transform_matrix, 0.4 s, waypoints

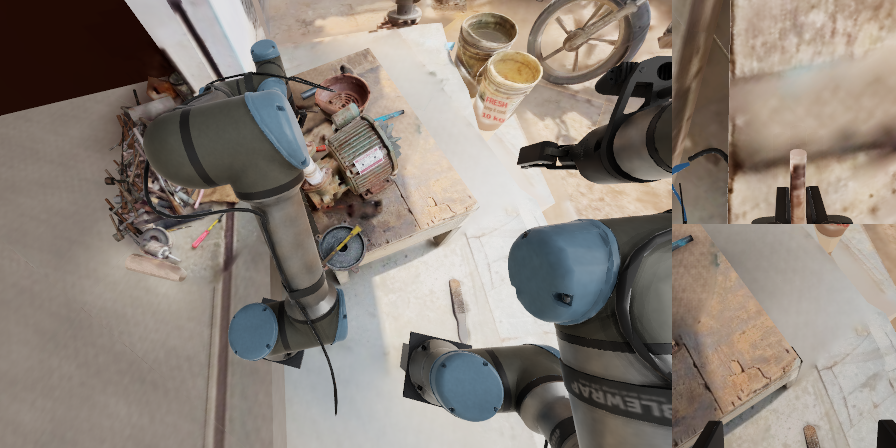R 377 -278 404, 45 0 -89, 1 -100 0, 88. L 650 352 36, -8 -6 -100, 64 -77 -1, 13. Camera 52 -15 833, 34 17 -93, 22 -97 -10
right matrix: 0.894 0.007 0.447 0.377 0.008 -1.000 0.000 -0.278 0.447 0.003 -0.894 0.404; gripper: 0.088
left matrix: 0.764 0.640 -0.078 0.650 0.638 -0.768 -0.058 0.352 -0.097 -0.005 -0.995 0.036; gripper: 0.013

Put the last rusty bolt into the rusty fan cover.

left matrix: 0.768 0.640 -0.021 0.732 0.637 -0.768 -0.062 0.302 -0.056 0.034 -0.998 0.105; gripper: 0.000
